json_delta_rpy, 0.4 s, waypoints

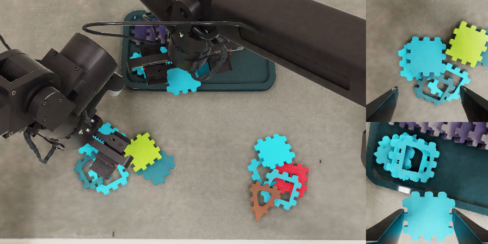R 330 14 64, 14 11 -98, 24 -97 -7, 52. L 210 150 66, 10 -7 -99, -54 -84 0, 66. Camera -9 12 701, 37 0 -93, 0 -100 0

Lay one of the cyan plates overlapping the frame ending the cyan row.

{"right": {"position": {"x": 14.2, "y": 11.4, "z": 0.0}, "rotation": {"roll": -0.1, "pitch": -3.0, "yaw": -14.2}, "grip": 0.46}, "left": {"position": {"x": -5.9, "y": 2.6, "z": 0.9}, "rotation": {"roll": -0.6, "pitch": -0.2, "yaw": -0.1}, "grip": 0.74}}
